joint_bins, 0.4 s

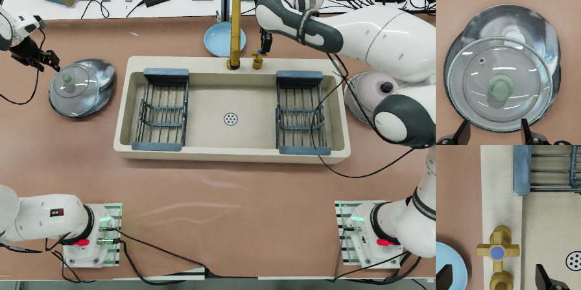R joints 34 35 -2 -72 2 111 124, 629 -125 246, 4 3 -100, -100 4 -4, 89. L joints 8 4 8 -121 -3 126 19, 544 668 225, 5 -2 -100, -4 -100 2, 59. Camera -38 30 1035, 32 1 -95, 0 -100 -2

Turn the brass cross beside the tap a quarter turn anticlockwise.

128 134 128 123 128 139 128 255 128 128 128 128 128 128 128 169
